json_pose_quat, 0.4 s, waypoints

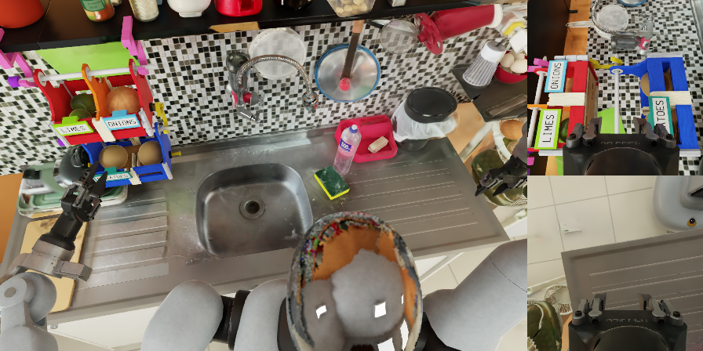R 442 -492 302, 0 0 -100, -12 99 0, 48. L 280 510 481, 99 -15 8, 8 3 -100, 49. Camera -108 80 1127, 54 7 -84, 12 -99 0
{"right": {"position": [0.442, -0.492, 0.302], "rotation": [0.000, -0.060, 0.998, -0.001], "gripper": 0.048}, "left": {"position": [0.280, 0.510, 0.481], "rotation": [0.489, -0.433, 0.524, -0.547], "gripper": 0.049}}

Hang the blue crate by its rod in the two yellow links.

{"right": {"gripper": 0.049}, "left": {"position": [0.270, 0.515, 0.481], "rotation": [0.491, -0.435, 0.522, -0.544], "gripper": 0.055}}
